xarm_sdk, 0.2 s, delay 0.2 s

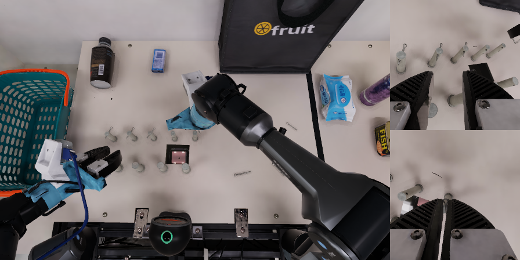R 303 -22 100, 13 14 -98, 31 -95 -9, 5. L 218 196 112, 63 -51 -58, -31 -86 41, 32. Camera 107 -24 691, 29 1 -96, 1 -100 -1
right.set_servo_cartesian([302.6, -21.9, 100.2, -174.7, -9.7, 17.1])
right.set_gripper_position(43)
left.set_servo_cartesian([218.0, 195.9, 112.2, 144.6, -44.4, 6.4])
left.set_gripper_position(286)

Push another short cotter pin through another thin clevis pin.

right.set_servo_cartesian([309.3, -9.0, 108.5, -170.3, -7.7, -3.3])
right.set_gripper_position(13)
left.set_servo_cartesian([218.0, 195.8, 112.1, 144.5, -44.3, 6.5])
left.set_gripper_position(294)
